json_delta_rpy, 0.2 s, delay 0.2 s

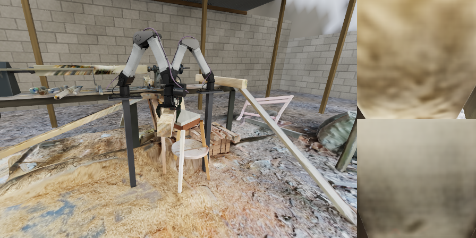R 51 -28 -111, 19 -9 -98, -44 -90 -1, 87. L -261 131 -103, 6 -2 -100, -44 -90 -1, 87. Camera -1135 464 214, 86 -39 -31, -41 -91 1

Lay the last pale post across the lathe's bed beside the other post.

{"right": {"position": {"x": -4.9, "y": -2.4, "z": 5.2}, "rotation": {"roll": -0.1, "pitch": 0.1, "yaw": 0.0}, "grip": 0.55}, "left": {"position": {"x": -5.0, "y": -3.5, "z": 6.0}, "rotation": {"roll": -0.3, "pitch": -0.1, "yaw": 0.2}, "grip": 0.55}}
